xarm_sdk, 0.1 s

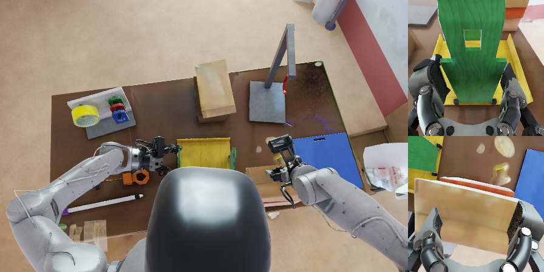R 376 -243 200, 42 20 -88, 42 -91 0, 97. L 388 99 116, 13 -97 -22, -99 -14 0, 77. Camera 74 -3 1224, 35 2 -93, 10 -99 1
right.set_servo_cartesian([376.3, -243.4, 200.3, 179.8, -27.8, 25.1])
right.set_gripper_position(686)
left.set_servo_cartesian([388.2, 98.5, 116.0, 179.5, -77.4, -81.7])
left.set_gripper_position(539)

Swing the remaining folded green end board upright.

right.set_servo_cartesian([376.3, -243.5, 200.3, 179.9, -27.8, 25.1])
right.set_gripper_position(691)
left.set_servo_cartesian([388.3, 105.8, 116.8, 179.9, -80.9, -81.7])
left.set_gripper_position(258)
